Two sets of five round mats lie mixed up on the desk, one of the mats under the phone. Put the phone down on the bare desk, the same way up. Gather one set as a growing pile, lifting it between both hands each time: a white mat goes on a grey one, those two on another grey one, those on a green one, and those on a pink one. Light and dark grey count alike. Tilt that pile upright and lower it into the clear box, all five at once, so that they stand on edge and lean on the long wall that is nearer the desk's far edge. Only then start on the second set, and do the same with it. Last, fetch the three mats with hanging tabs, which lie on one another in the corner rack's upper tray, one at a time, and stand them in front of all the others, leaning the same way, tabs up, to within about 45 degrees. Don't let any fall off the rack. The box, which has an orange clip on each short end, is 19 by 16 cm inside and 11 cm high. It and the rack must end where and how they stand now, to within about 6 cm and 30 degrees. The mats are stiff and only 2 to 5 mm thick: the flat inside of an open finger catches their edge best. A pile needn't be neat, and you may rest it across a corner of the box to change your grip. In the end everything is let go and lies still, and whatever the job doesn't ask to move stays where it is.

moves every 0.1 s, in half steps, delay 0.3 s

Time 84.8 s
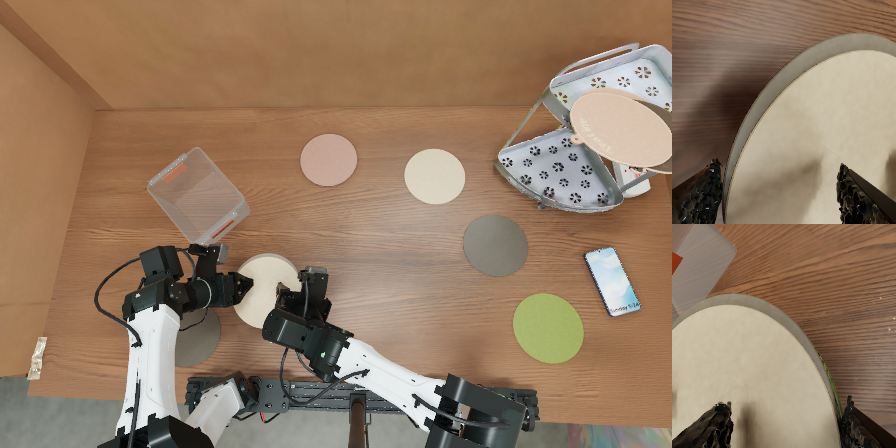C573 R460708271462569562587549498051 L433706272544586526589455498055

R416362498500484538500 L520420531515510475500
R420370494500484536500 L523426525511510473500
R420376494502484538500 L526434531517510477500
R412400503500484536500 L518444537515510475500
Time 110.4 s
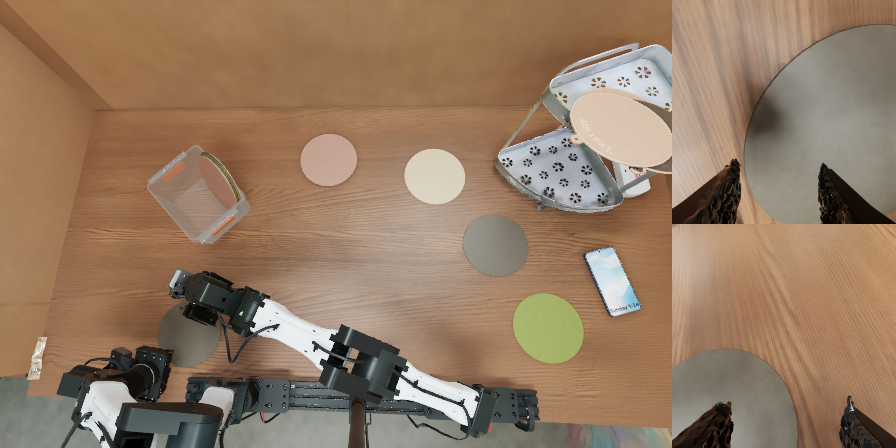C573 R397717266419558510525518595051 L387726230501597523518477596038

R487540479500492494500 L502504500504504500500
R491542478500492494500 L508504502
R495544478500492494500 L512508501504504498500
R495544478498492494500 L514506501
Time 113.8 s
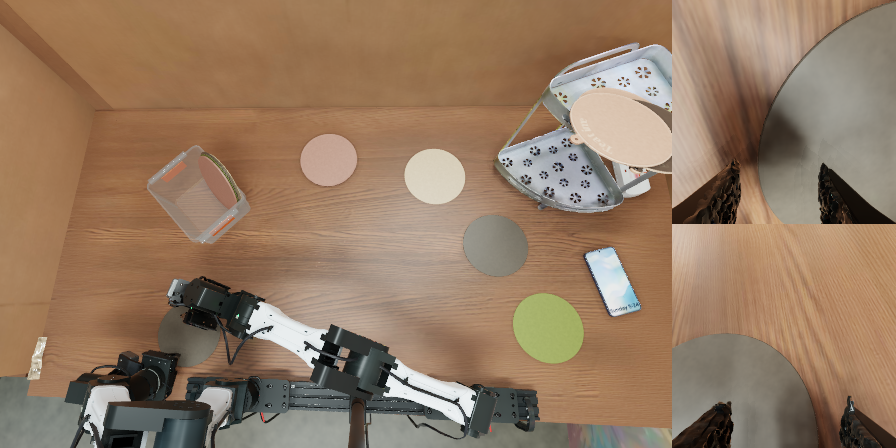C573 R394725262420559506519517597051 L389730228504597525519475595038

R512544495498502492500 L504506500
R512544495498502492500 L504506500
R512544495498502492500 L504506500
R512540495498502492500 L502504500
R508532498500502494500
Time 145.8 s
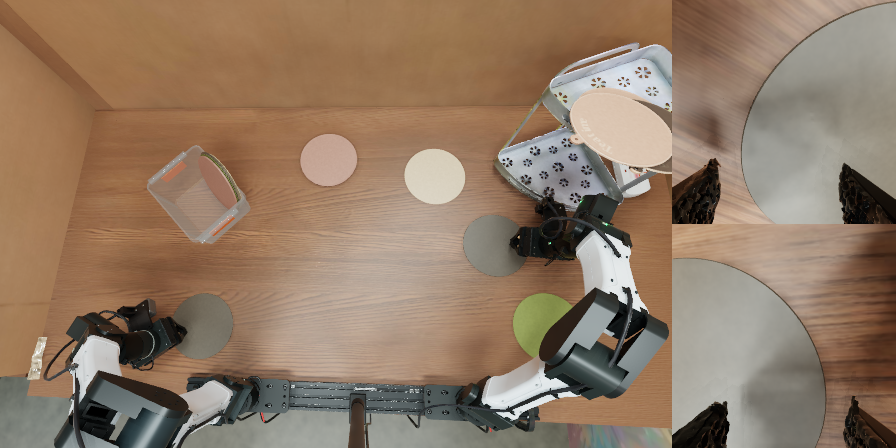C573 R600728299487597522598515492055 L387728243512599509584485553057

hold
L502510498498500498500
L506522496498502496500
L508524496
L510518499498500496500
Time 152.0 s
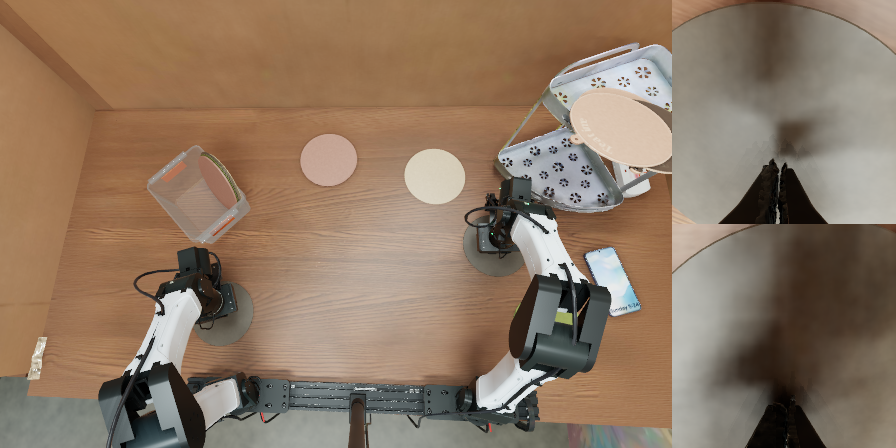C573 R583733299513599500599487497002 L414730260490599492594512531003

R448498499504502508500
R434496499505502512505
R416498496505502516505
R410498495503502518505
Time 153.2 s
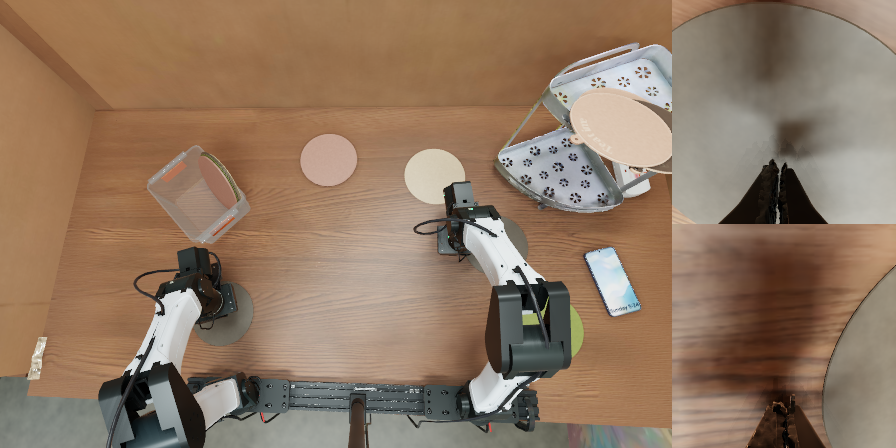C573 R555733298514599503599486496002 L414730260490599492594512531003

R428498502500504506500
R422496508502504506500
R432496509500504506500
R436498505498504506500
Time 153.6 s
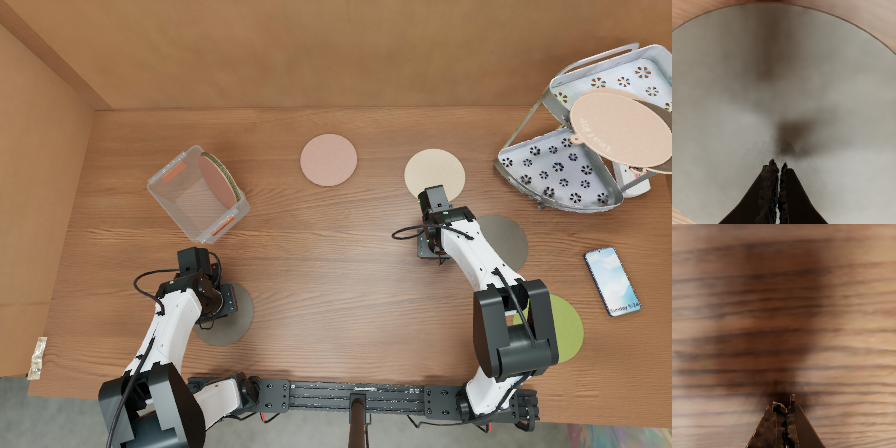C573 R546733296513599502599487495002 L414730260490599492594512531003

R444498505498504506500
R454498504
R462496504498500504500
R468494504498500504500
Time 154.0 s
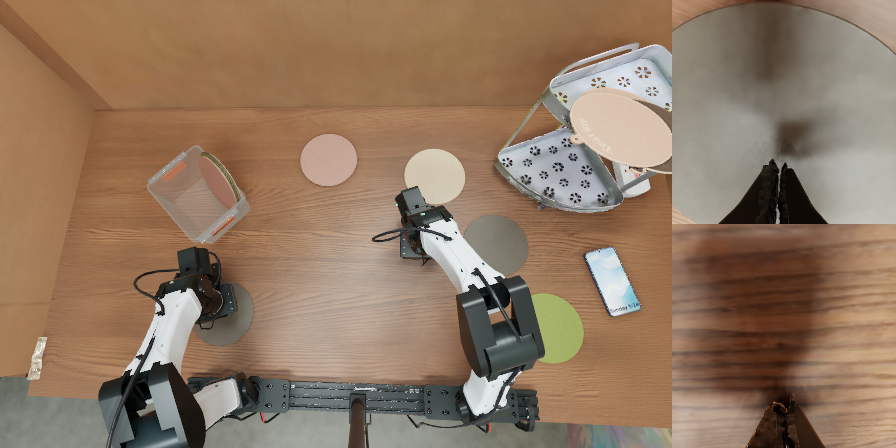C573 R537733296513599503599487496002 L414730260490599492594512531003

R478480507500498506500
R489466511502498506500
R498460504500500504500
R502454500500500504500
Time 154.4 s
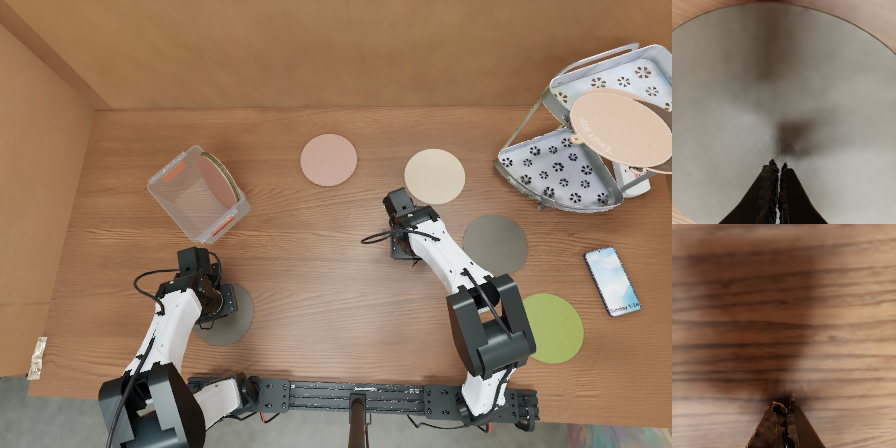C573 R532733295513599502599487497002 L414730260490599492594512531003

R500458506
R495460516506500506500
R493462520508500508500
R495464520508500508500
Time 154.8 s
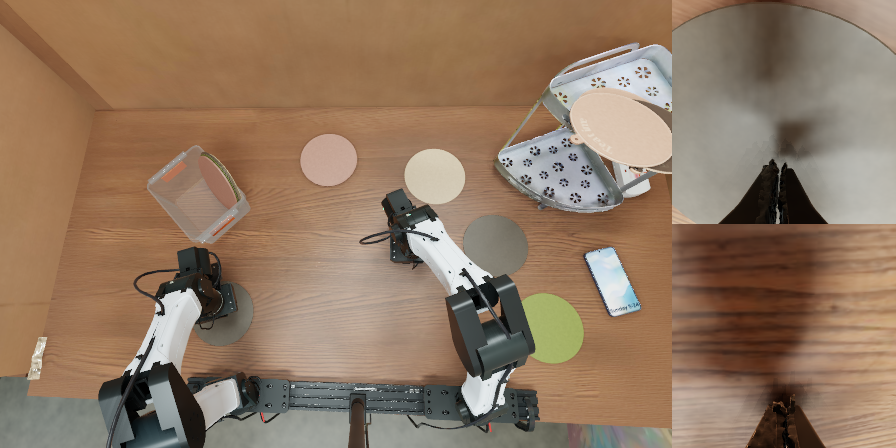C573 R533732292515599496599485498002 L414730260490599492594512531003

R495464520508500508500
R493464520508500508500
R493470518508500506500
R497480510506500504500
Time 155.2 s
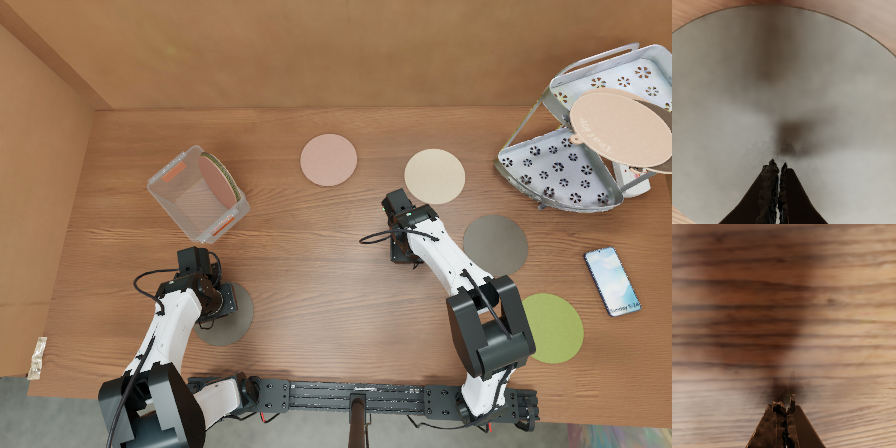C573 R533731293514599497599486497002 L414730260490599492594512531003

R500494502
hold
hold
hold
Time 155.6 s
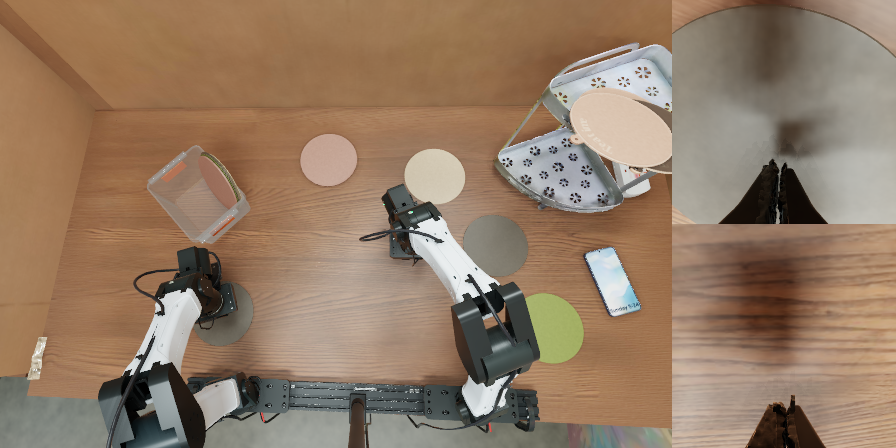C573 R532727295512599501599488497002 L414730260490599492594512531003

hold
L499484510504500502500
L495468518508500504500
R480484493504498504505 L491456514508500502500
R455466486508498508505 L486450509510500497500
R455464486508498508505 L488464505508502498500
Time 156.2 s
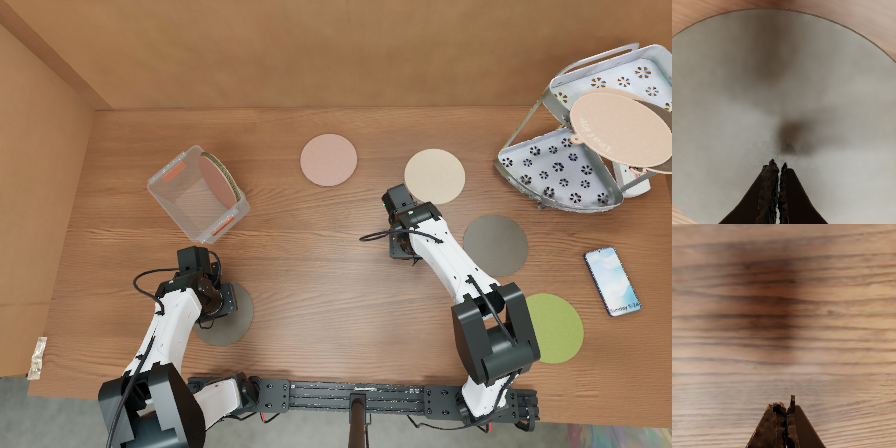C573 R532727295511599501599489497002 L414728261490599493594512531003

R435474479506498508506 L486478501506502496500
R423490474504498508506 L486488497504504494500
R410496471505500510500 L482490495504504494500
R407490477509500512505 L482490495506506494500
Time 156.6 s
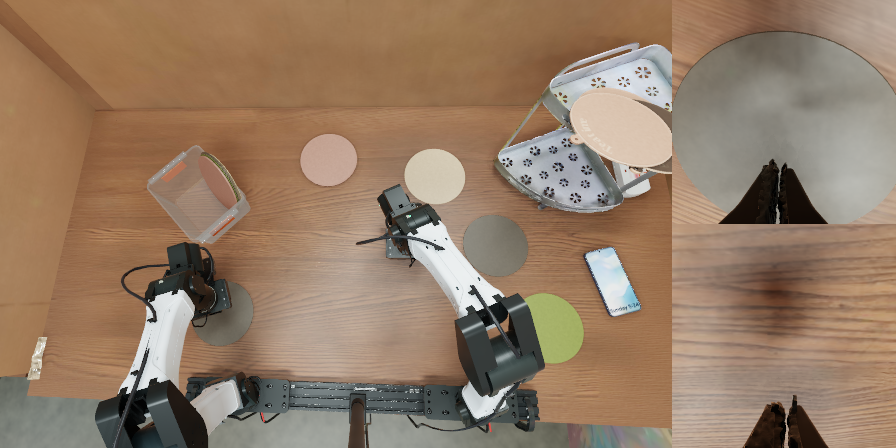C573 R525722293508599506600492499007 L412722262490599496595510530003

R407484483511502513500 L484492495506506492500
R405480489513502515500 L484492495506506492500
R403488487511502513500 L486494495504506492500
R403496481509502512500 L486496495503508490500
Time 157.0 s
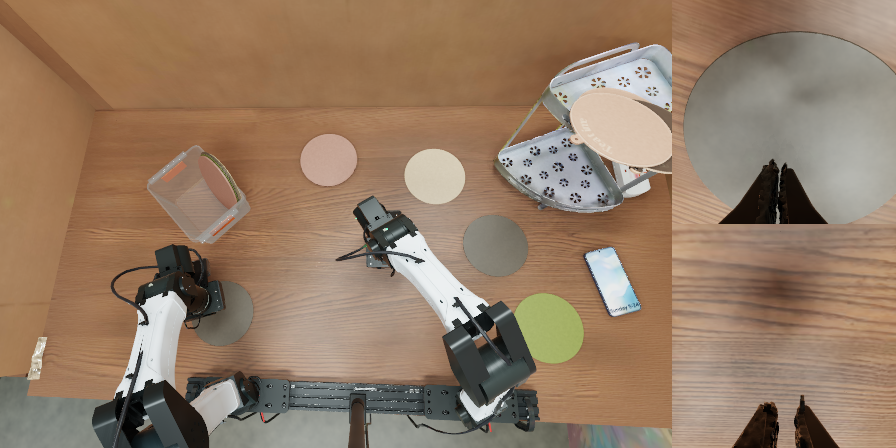C573 R512721289504600508600496502012 L409722261494600497595507529003

R405506477505502510500 L486500495501508490500
R407510475505502510508 L486502495501508490506
R406516473503502510508 L488504493501506490506
R408522469502502508505 L486502493503506490505
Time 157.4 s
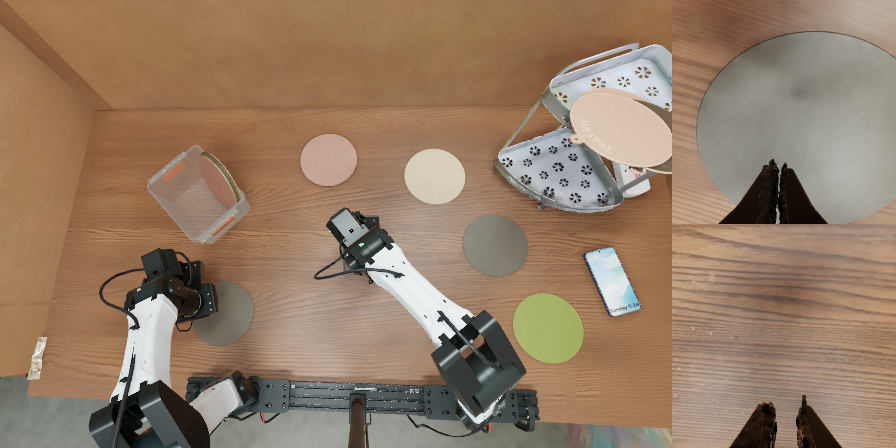C573 R499719286498599513600502504012 L407721261497600499596503527003

R408524467500502506505 L486502495503506490508
R408522469502502506505 L486502495503508490507
R408522471502502506500 L486502495503508488500
R410524471504502506505 L486502495503506488509
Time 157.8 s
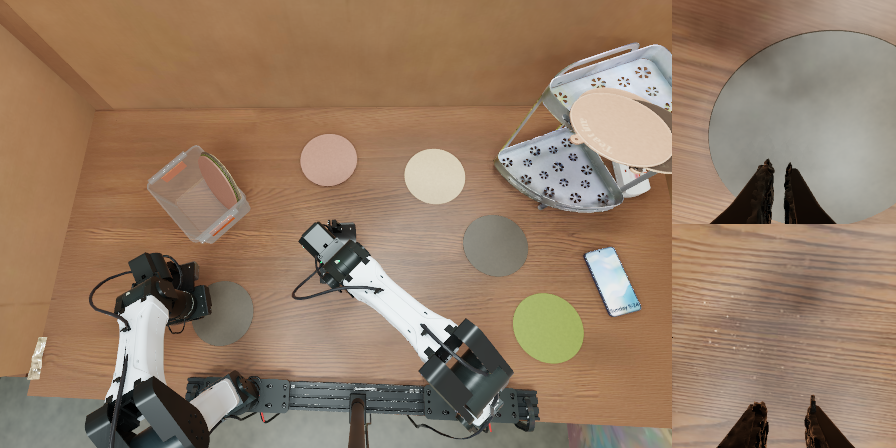C573 R483717281491598517599509506022 L404722260501600500597499525013

R410524471504502506505 L486504495503506488509
R412526470504502506500 L488504495503506490500
R412526472506502506505 L488506495503508490509
R412528472506502504505 L488506495503508490509
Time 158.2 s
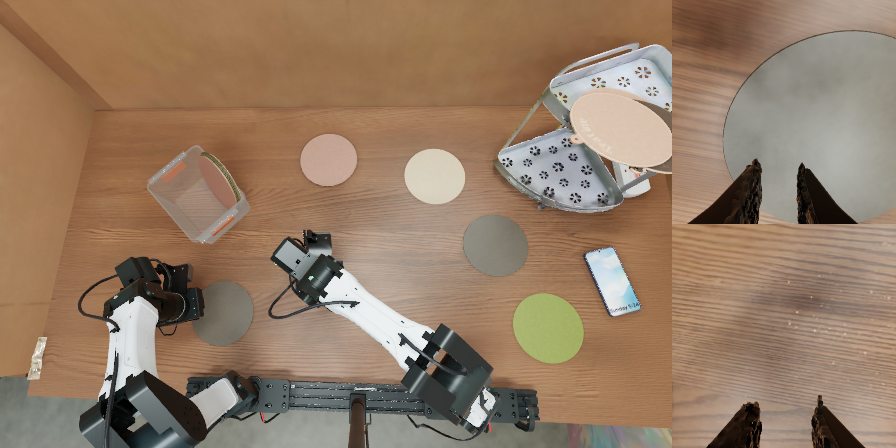C573 R471717277485597518599514508027 L401722259505600501597495523022

R414528472508502502500 L486506495503506488500
R412530472508502504505 L486506495503506488508
R414530472508502504505 L486506495505506488508
R414532472508502504500 L488506495505506488500
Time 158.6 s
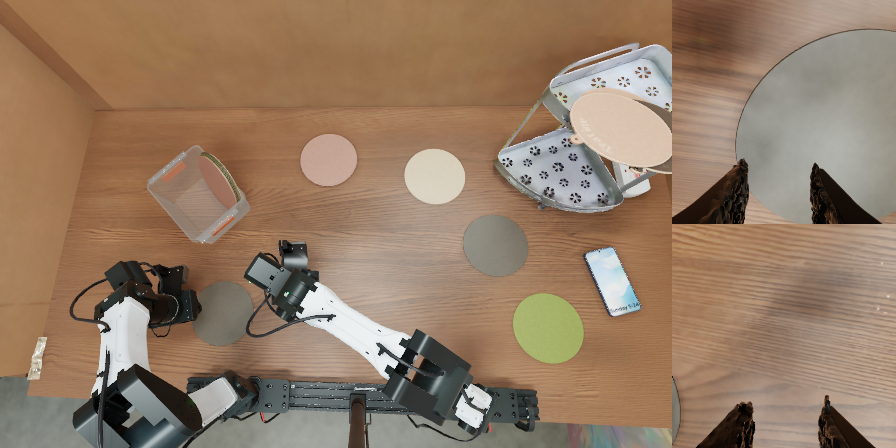C573 R455717272478595521597520511033 L398723258510599502597490520033

R416536470508500502505 L488508495505506488505
R420538470508500500505 L488510497505506490505
R432540471508502500500 L490510497505506490500
R447540475506502498500 L492508496504506492500
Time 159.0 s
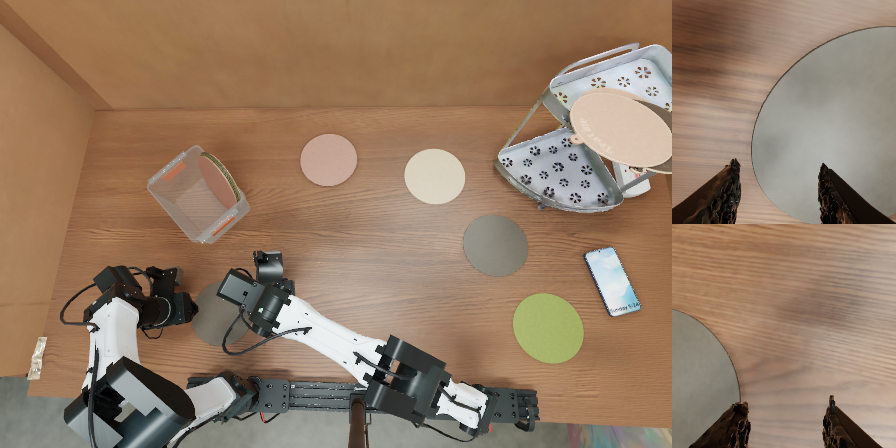C573 R440717268473593524596525513039 L395724258514599504597485518041

R459542482506504496500 L494510498504504492500
R465544486506504496500 L496514498504504494500
R473546487504502496500 L498514496504502494500
R477546487504502496500 L498514496504502494500
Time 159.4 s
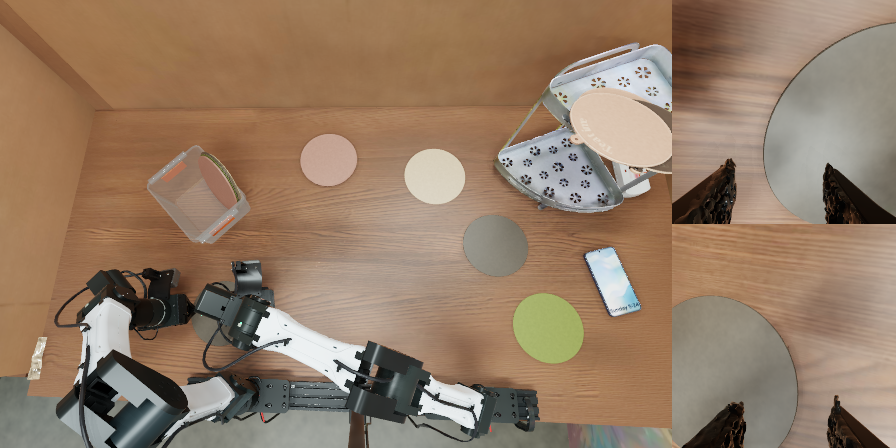C573 R431717264470592525595527515040 L394725257517598504597482516042

R479544489504502496500 L500512496
R487544489504502494500 L504512494
R495548488504502492500 L508512492500498494500
R499550490502502492500 L511512487500498494500
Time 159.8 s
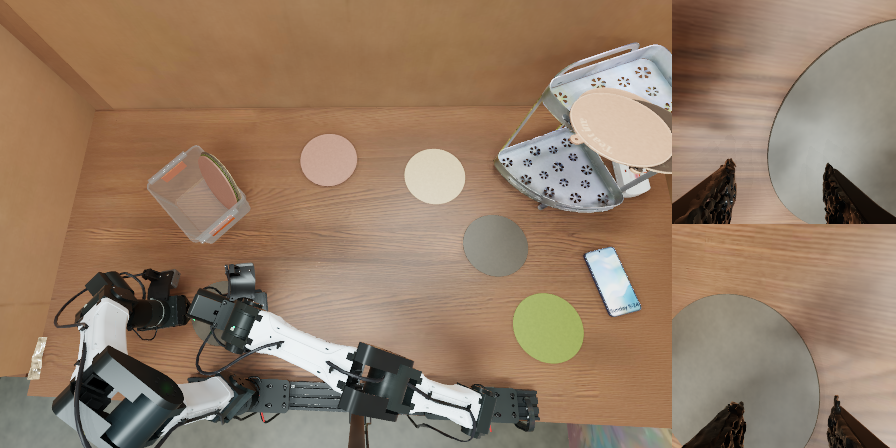C573 R429719264470592526595527515040 L393726257519598504597481514042

R503552490501502490500 L513514485498498492500
R503552490501502490500 L513512485498498492500
R503552490501502490500 L513512487498498492500
R503552490501502490500 L513512487500498494500
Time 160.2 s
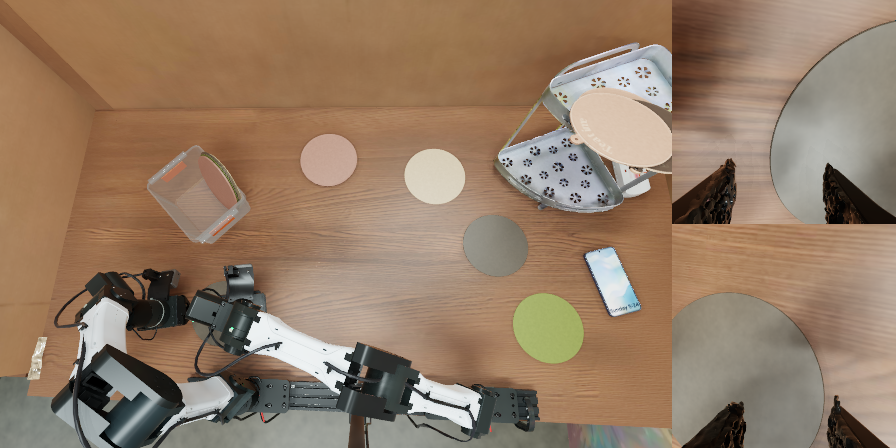C573 R429720263470592526595527514040 L393727257519598505597481514042

R503550490501502490500 L511512487500498494500
R503542490502500492500 L513512487500498494500
R502524494 L513512487498498494500
R502508498 L512508491
R504504500 L506504496
R502506500 L504502496
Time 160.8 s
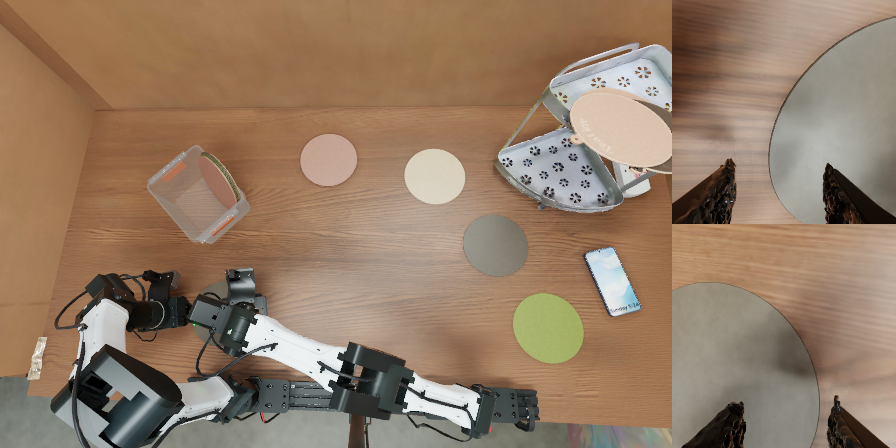C573 R429725262473593527596524514040 L394728256520598505597479515042

R502504500 L502502498
hold
hold
hold
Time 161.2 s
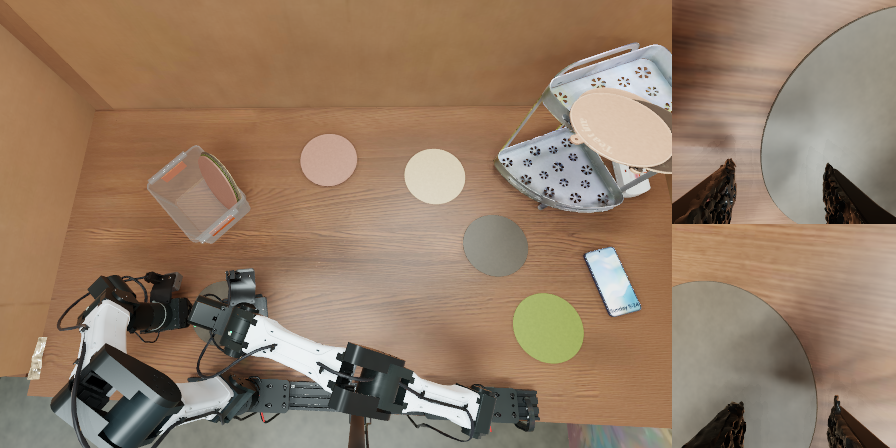C573 R429726262474593527596523514040 L395728256522598504596478515042

hold
R500510498 L502504498
R502516498 L504508498
R504520498 L504512496
R504522496498500496500 L504512496500500498500
R502520498 L504512496
R502518498 L504512496
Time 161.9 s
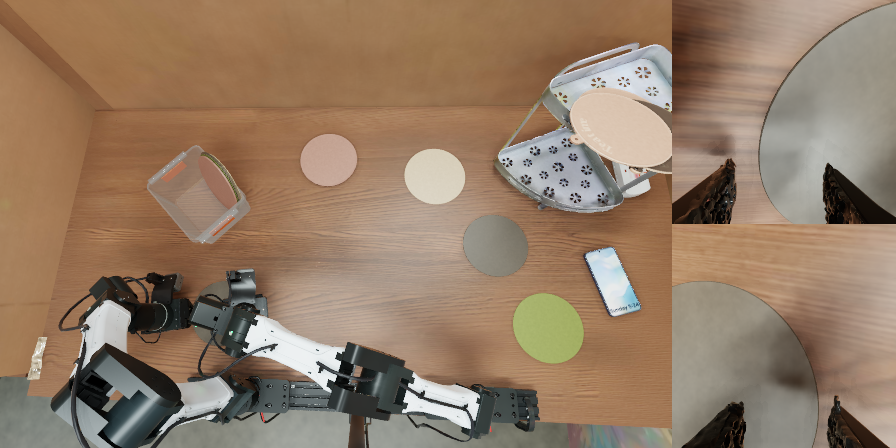C573 R429728262474592527596523514040 L395729255522598504596478515042

R500510498 L504508498
R500504498 L502504498
hold
hold
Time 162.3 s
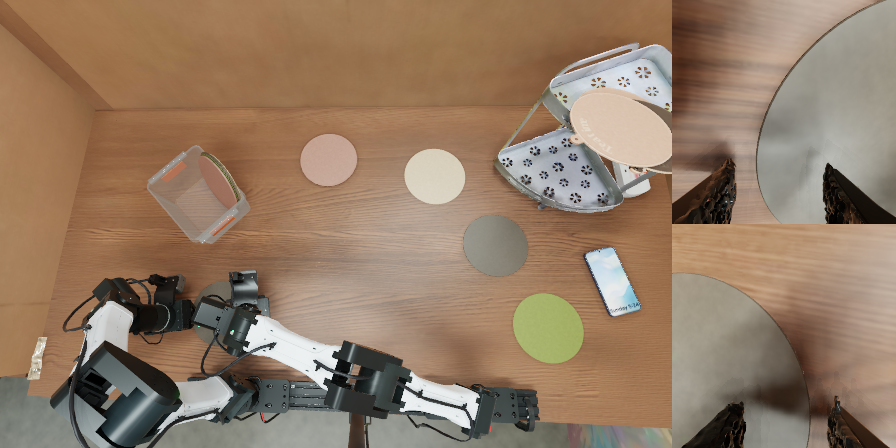C573 R429731262475593527597522514040 L396731255522597504596477515042

hold
R496512496 L504506502498500498500
R492522496 L510512503
R490522495 L512512505
R492518494 L514508505
R488520495 L516510505
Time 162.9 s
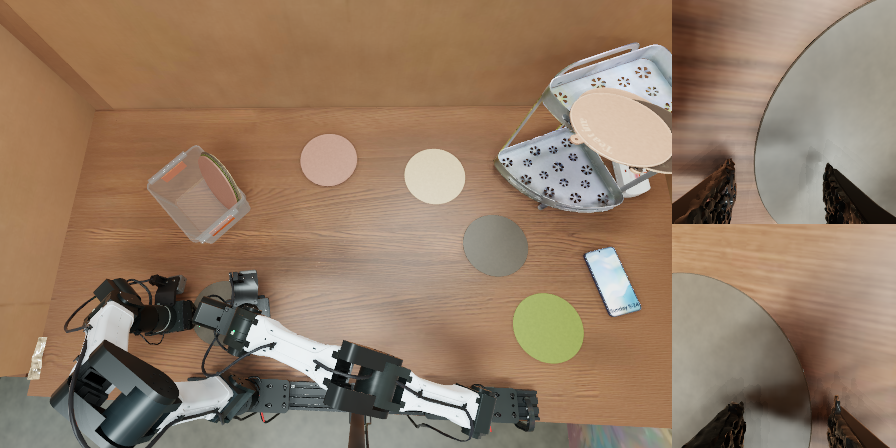C573 R429732262474593527596523514040 L396732255523597504596477515042

R486522493 L520510505
R482522491496498500500 L528510505500500496500
R477522489494498502500 L536508506502500492500
R471520487492496504500 L546506508503500484500
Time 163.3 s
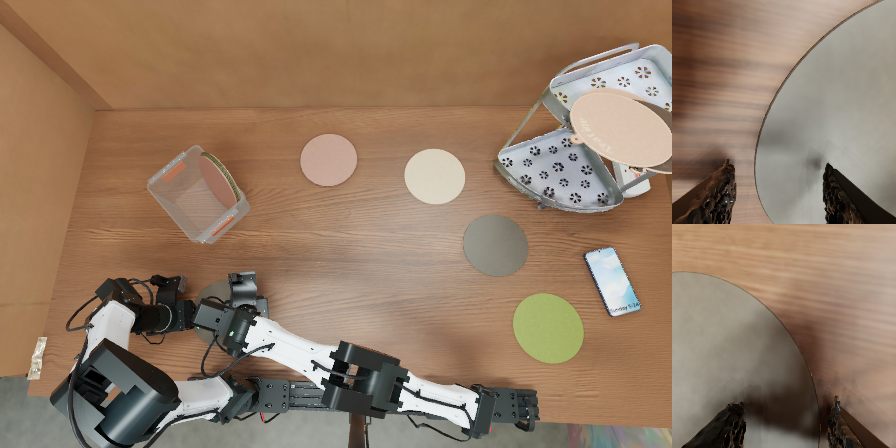C573 R427732262474592529596523514040 L396732255521598503596478516042

R465520484490494509500 L557506509505500478500
R459498478489492515500 L563500511507500474500
R449474473489488519500 L573494514508500470500
R444446465489488523500 L571490518510502469500
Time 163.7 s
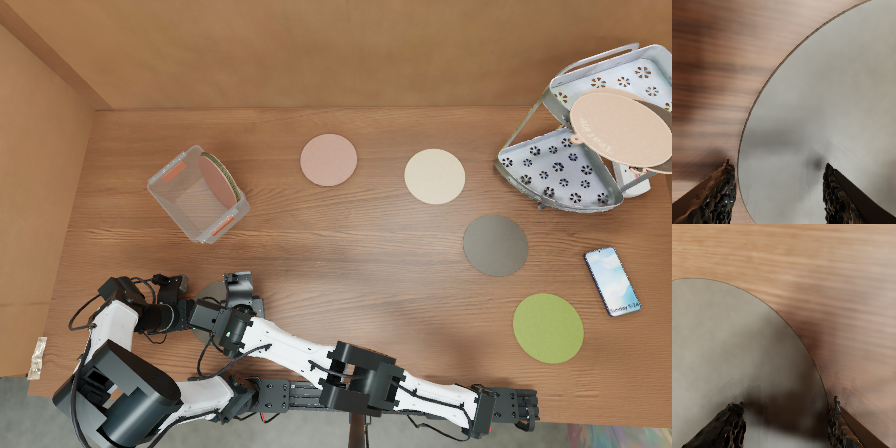C573 R425732262472592529596524515040 L396732255521598504596479516043

R440418459489488527500 L569484522513502471500
R438416459489488529500 L567484523513502471500
R438400461492488530500 L557476523513500475500
R440386463492490530500 L549466524513498479500
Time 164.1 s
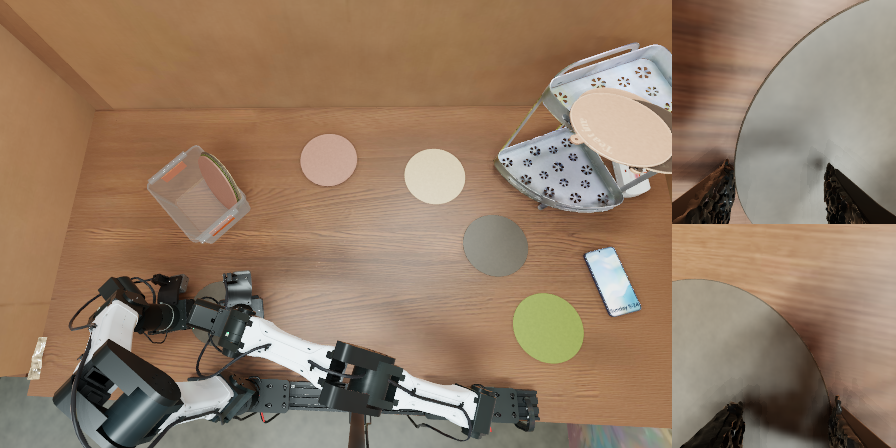C573 R426732262474592529596523514041 L397732255522598504596478516043

R442380465492488530500 L553458527513498477500
R442376467492486534500 L554452533515496479500
R451374475492484536500 L564448543515496477500
R459366480492484538500 L575444548515494473500
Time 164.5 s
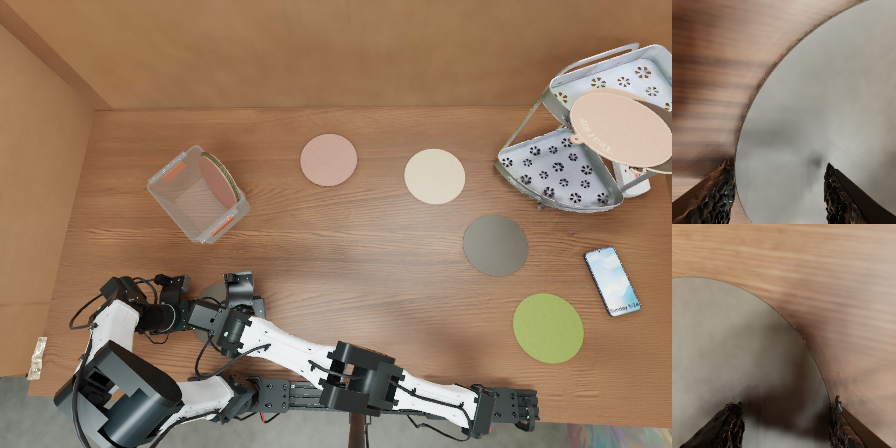C573 R427731262477593528597520514041 L399730254524597503596476516043

R475372489492482538500 L595456553515492471500
R484386495492482538500 L607470559514490469500
R492396502492480538500 L619476564512490469500
R496402504492478536500 L627480562510490467500
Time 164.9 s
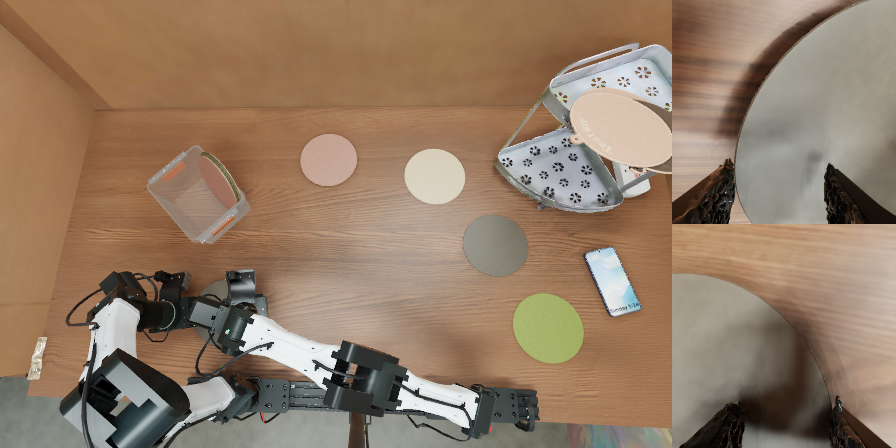C573 R432727265477593528597520514041 L403725258524597503596476515043

R500404504492478536500 L631478563510490467500
R500404504492476536500 L632476565510490467500
R477404489492478536500 L609476550508490468500
R478406491492476536500 L609474548506490468500
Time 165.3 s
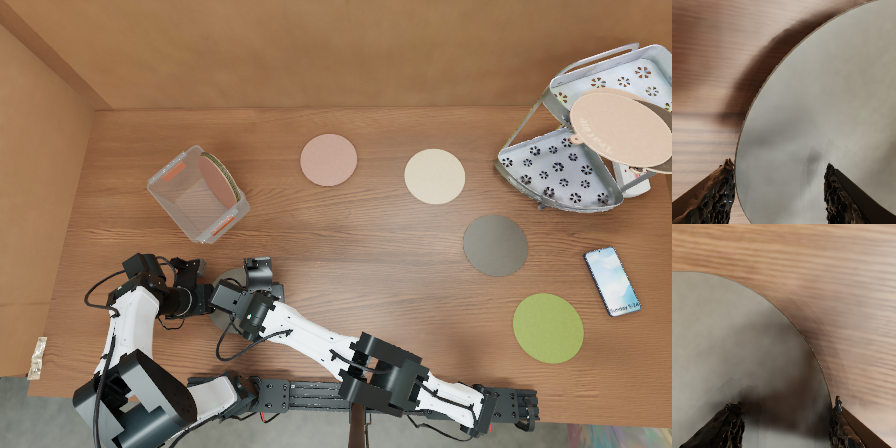C573 R443727272476593529597521514041 L414725267524597504596475514043

R484410495494476538500 L613472556506492470500
R473410489492476538500 L603472553508496470500
R476410495494476538500 L607472555506496468500
R482412501494476538500 L611472560506496468500
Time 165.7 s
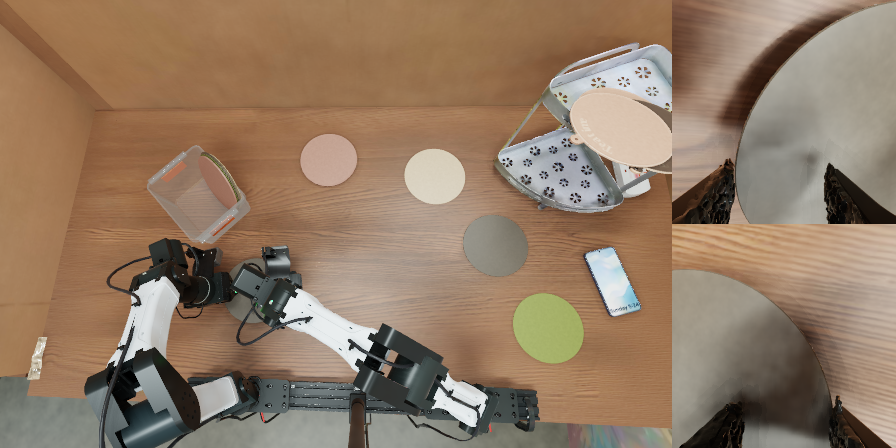C573 R451727277476593528597521515041 L422725271525597505595475516043

R476412495494476536500 L607472557506498470500
R478410501496476536500 L611468560506498470500
R482414505498476538500 L615466564507498472500
R478416501496476538500 L611466560509500472500
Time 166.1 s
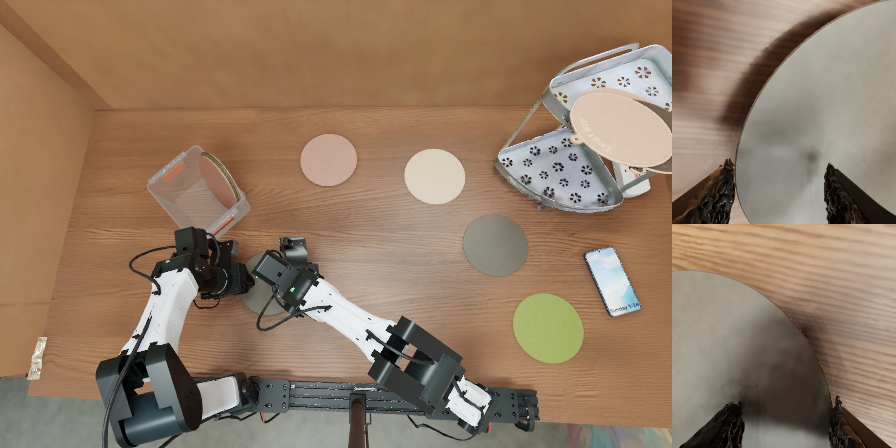C573 R460727282475593527597521515041 L432725276526596503595473516043

R480416503496474538500 L615464562509498472500
R482418505498474538500 L621462564507498472500
R480420505498474536500 L621462564507500472500
R482422507498474536500 L623460564507500472500
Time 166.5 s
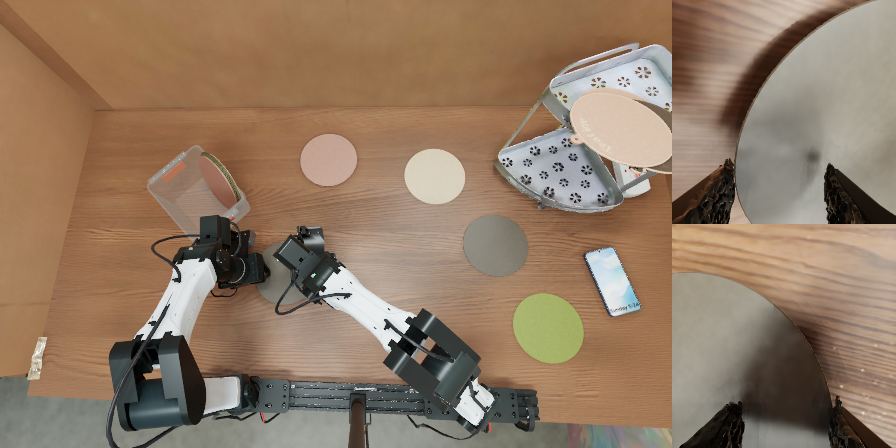C573 R470726288475593527596522516041 L442725282527596503595473516043

R485424511498472536500 L625460564507502474500
R484426509498472538500 L625460564507502474500
R487426513500474538500 L627460564507504476500
R489428513500474536500 L627460564507504476500
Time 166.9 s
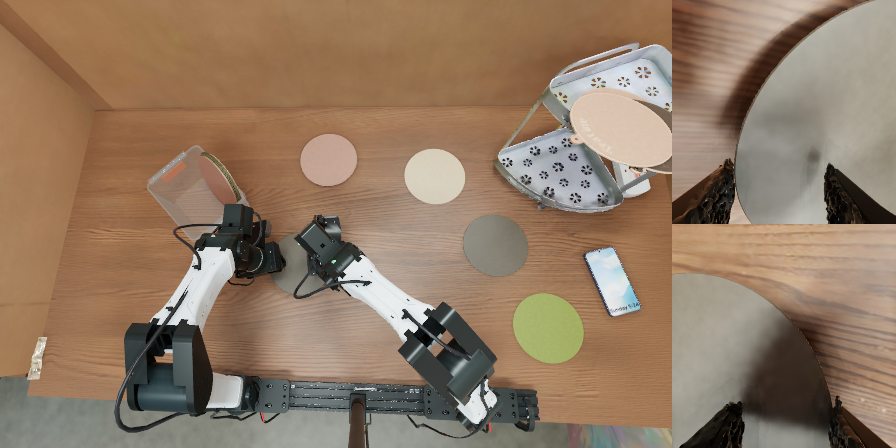C573 R479726294475593527596521516041 L451725287527596502595473517043

R485428511500474536500 L623460558507504476500
R484440509498476536500 L621462556509504478500
R486454509496478534500 L621468556509506478500
R470452500498478534500 L605468547509506478500
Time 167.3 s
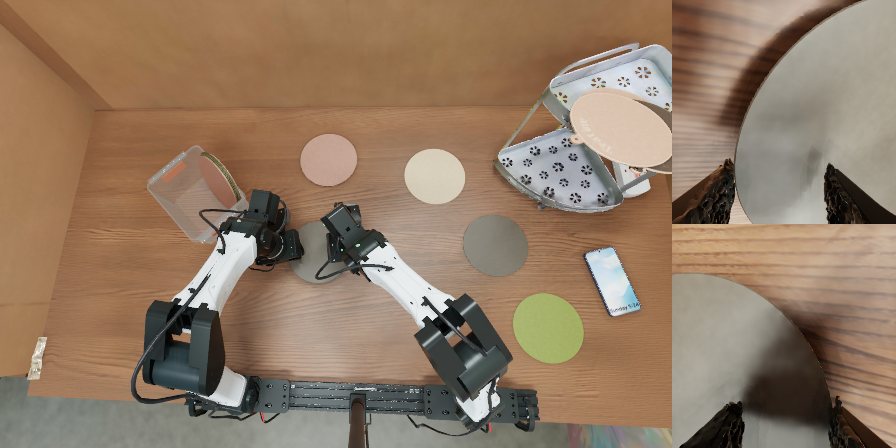C573 R491726302475593527596522515041 L463725295528596502595472515043

R456466494498478532500 L590474539509506478500
R447482489496480530500 L582482532507506480500
R463496490493484524500 L559496525507506486500
R475510487493488518500 L541500518506506492500
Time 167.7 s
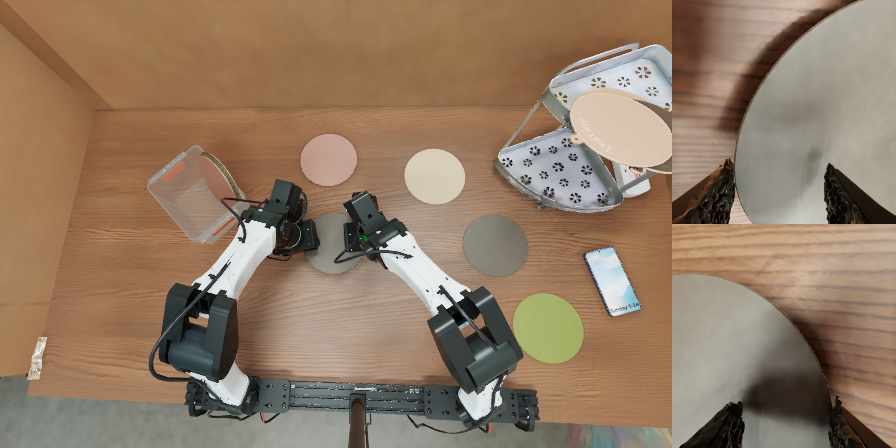C573 R498727306474593528596522515041 L469727299528596502595472515043

R471508483493488516500 L533492514506504492500
R483504487495492510500 L517494511504502500500
R492496494496496506500 L504496508504502504500
R500494500498498504500 L496500506504500508500
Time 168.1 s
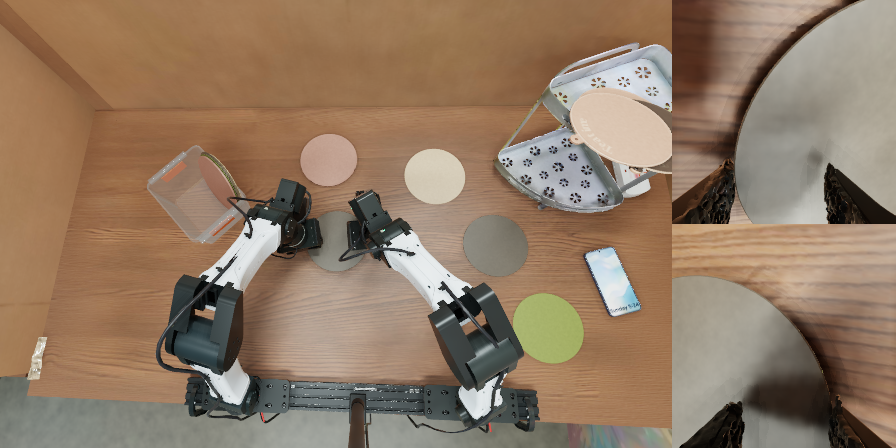C573 R499730307474593527596523515041 L470729300528596502595472515043

R506496504500500500500 L488502505503500510500
R510496503 L486504505503500512500
R512494503 L484502501503500510500
R514492501 L480498499501500510500
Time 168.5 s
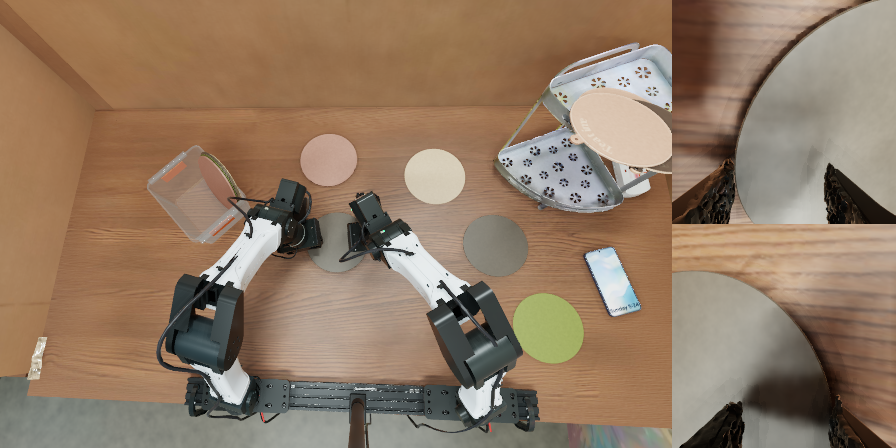C573 R499730306474593527596523515041 L470729301528596502595472515043

R516490501498500500500 L478496497500500508500
R518486503 L476492497500498508500
R520482505 L476490497500498508500
R516482507 L482490499502500508500
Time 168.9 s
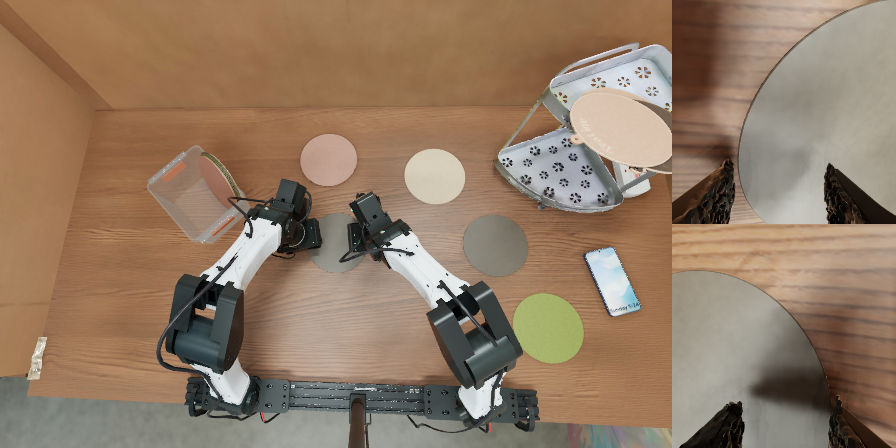C573 R500731306474593526596522515041 L470730301527596502595473514043

R512480507 L486488501504500506500
R508480506 L488488503504500506500
R508480506 L490488503504500506500
R508480506 L490486505504500506500
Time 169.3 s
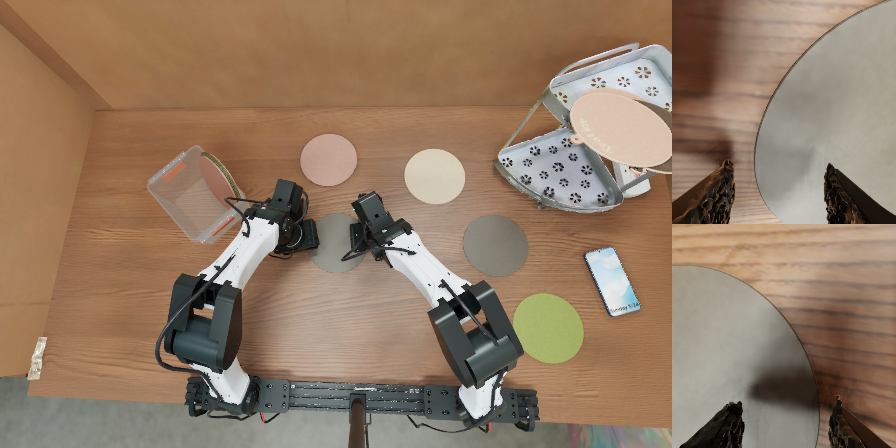C573 R501731306475593526597522514041 L468730300526597501595474515043

R508480506 L490486505504500506500
R506480508 L492486504504500506500
R500480506 L496486506506500504500
R496480504 L498488506
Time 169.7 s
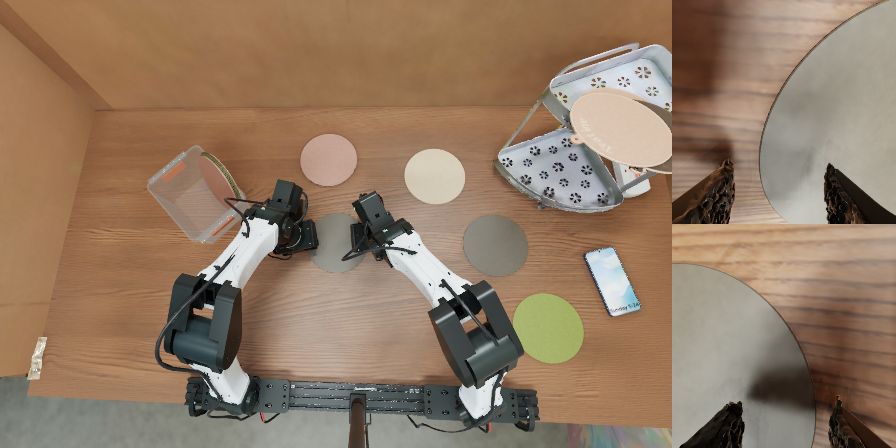C573 R502731306476594525597521514041 L467730299524597501596476515043

R494482504 L500492504
R496488502
R496496500
hold
